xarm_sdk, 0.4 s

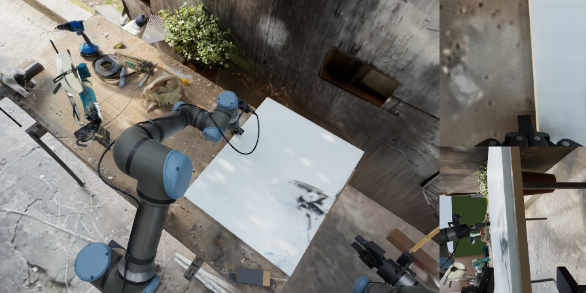R 572 -350 27, 36 90 -22, -9 -20 -97, 62. L 760 311 19, 21 -3 -98, -15 -99 0, 0. Camera 85 -30 1200, 42 26 -87, 53 -85 0
right.set_servo_cartesian([572.5, -350.5, 27.0, -102.9, 0.4, -21.9])
right.set_gripper_position(604)
left.set_servo_cartesian([759.6, 311.1, 19.1, -179.7, -12.3, -8.8])
left.set_gripper_position(1)

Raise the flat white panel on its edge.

right.set_servo_cartesian([572.4, -350.4, 27.0, -102.9, 0.3, -21.9])
right.set_gripper_position(607)
left.set_servo_cartesian([768.9, 288.3, 18.8, -179.7, -12.2, -8.8])
left.set_gripper_position(0)
